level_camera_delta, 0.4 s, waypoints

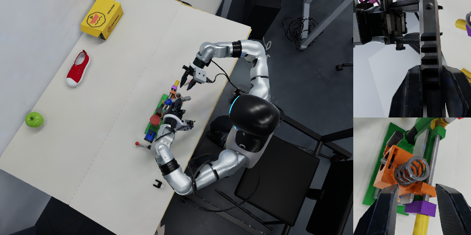R 37 946 366, -48 60 -64, -85 -49 18, 30. L 6 889 285, 25 39 89, -54 82 -20, 16. Camera 1159, 0 97 24, 100 0 0

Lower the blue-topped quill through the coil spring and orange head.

R520494465453495470499 L551531491490539540484
